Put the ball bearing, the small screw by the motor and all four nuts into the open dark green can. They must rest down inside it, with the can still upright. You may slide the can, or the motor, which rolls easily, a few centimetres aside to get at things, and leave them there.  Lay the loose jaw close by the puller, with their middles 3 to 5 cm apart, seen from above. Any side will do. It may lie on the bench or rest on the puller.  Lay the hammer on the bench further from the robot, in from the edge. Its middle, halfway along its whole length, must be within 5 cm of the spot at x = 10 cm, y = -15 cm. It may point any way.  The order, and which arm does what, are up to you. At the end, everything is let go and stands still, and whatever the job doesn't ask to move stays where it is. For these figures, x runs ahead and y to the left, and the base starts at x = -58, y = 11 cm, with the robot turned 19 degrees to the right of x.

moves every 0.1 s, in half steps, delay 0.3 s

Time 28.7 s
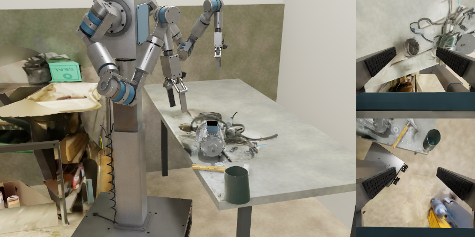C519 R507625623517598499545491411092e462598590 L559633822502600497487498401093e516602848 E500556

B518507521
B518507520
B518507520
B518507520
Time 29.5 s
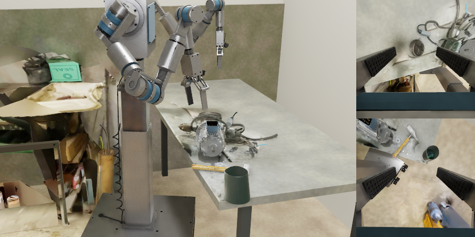C519 R525625630517598500551491415092e483598594 L562633833503600498495498400093e517602855 E500556

B518507521
B518507520
B518507520
B518507520
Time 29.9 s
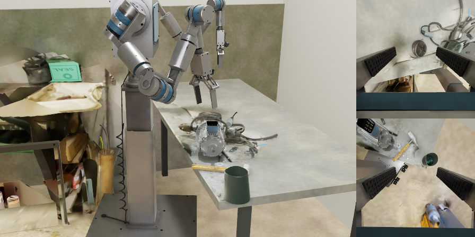C519 R535625635517598501555491417092e495598597 L564633839503600498499498400093e517602859 E500556

B518507520
B518507520
B518506520
B518506520
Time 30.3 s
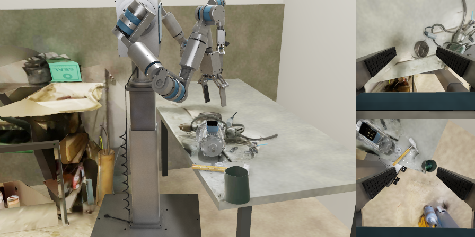C519 R543625639517598501558491419092e504598600 L564633844503600498503498400093e518602862 E500556

B518506521
B518507521
B518507520
B518507520
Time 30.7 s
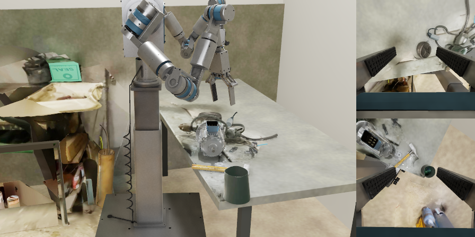C519 R551625644517598502561491421092e514598603 L565633850503600498507498400093e518602866 E500556

B518506520
B514505515
B509503509
B505501505
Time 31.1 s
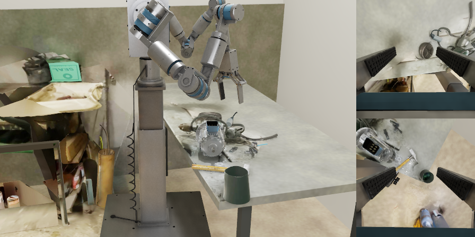C519 R560625649517598503564491424092e524598607 L565633855503600498510498401093e517602869 E500556

hold
hold
hold
hold
